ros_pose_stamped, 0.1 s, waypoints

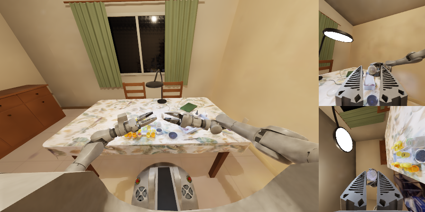R 283 -22 220, 21 97 15, -4 16 -99, 40. L 254 65 243, 37 -91 18, -93 -36 8, 67. Base. Camera -235 24 594, 87 -1 -49, -2 -100 -2
right_pose: {position: {x: 0.2826, y: -0.0221, z: 0.2204}, orientation: {x: -0.644, y: 0.094, z: -0.051, w: 0.757}}
right_gripper: {position: 0.0402}
left_pose: {position: {x: 0.2542, y: 0.0652, z: 0.2432}, orientation: {x: 0.545, y: -0.334, z: 0.621, w: 0.454}}
left_gripper: {position: 0.0670}
base: {forward: 0.0000, left: 0.0000, turn_left: 0.000}

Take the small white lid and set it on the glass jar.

right_pose: {position: {x: 0.2754, y: -0.0195, z: 0.2198}, orientation: {x: -0.624, y: 0.119, z: -0.034, w: 0.772}}
right_gripper: {position: 0.0360}
left_pose: {position: {x: 0.2508, y: 0.0541, z: 0.2447}, orientation: {x: 0.533, y: -0.330, z: 0.624, w: 0.466}}
left_gripper: {position: 0.0636}
base: {forward: -0.0010, left: 0.0007, turn_left: 0.000}
